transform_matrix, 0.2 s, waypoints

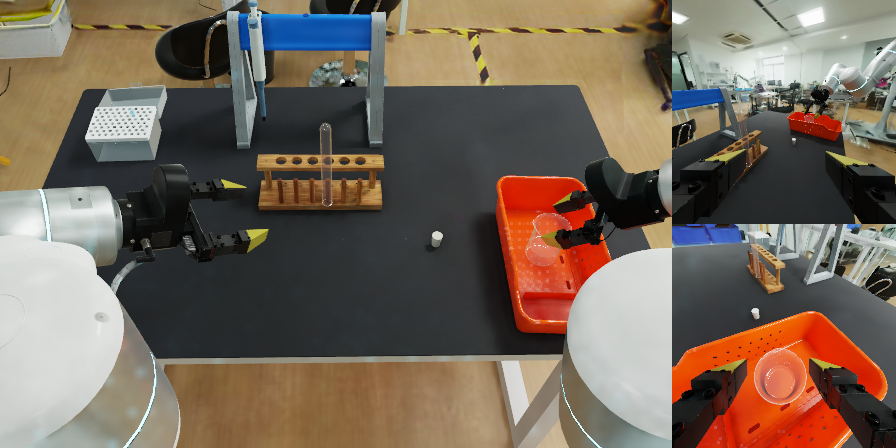R 660 -359 98, 32 58 -75, 87 -49 0, 75. L 590 141 221, 39 -85 -35, -91 -42 0, 84. Camera 55 23 852, 63 -1 -78, -2 -100 0
right matrix: 0.373 0.869 0.325 0.660 0.650 -0.494 0.578 -0.359 0.663 -0.004 -0.749 0.098; gripper: 0.075
left matrix: 0.144 -0.908 0.394 0.590 -0.317 -0.420 -0.850 0.141 0.937 -0.003 -0.348 0.221; gripper: 0.084

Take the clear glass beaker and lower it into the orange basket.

right matrix: 0.369 0.867 0.334 0.656 0.650 -0.498 0.574 -0.373 0.664 0.006 -0.748 0.145; gripper: 0.077
left matrix: 0.144 -0.908 0.394 0.590 -0.317 -0.420 -0.851 0.141 0.937 -0.003 -0.348 0.221
